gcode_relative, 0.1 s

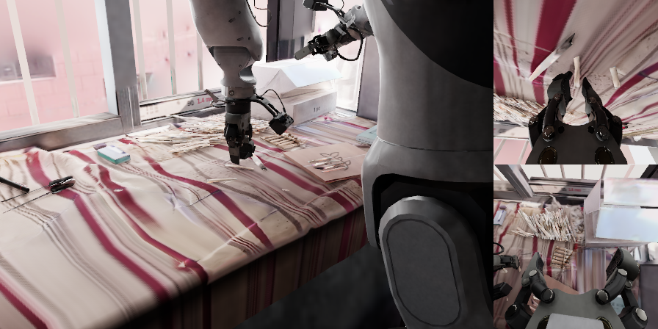R 459 -243 224, 82 13 -56, 14 -99 -3, 121. L 397 55 26, 0 0 -100, -49 87 0, 17. Camera -286 621 397, 69 -60 -40, -65 -76 1

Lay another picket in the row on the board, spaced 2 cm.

T2 G91 G1 X-0.7 Y0.2 Z-3.6 A0.2 B0.1 C-0.2 S18.1
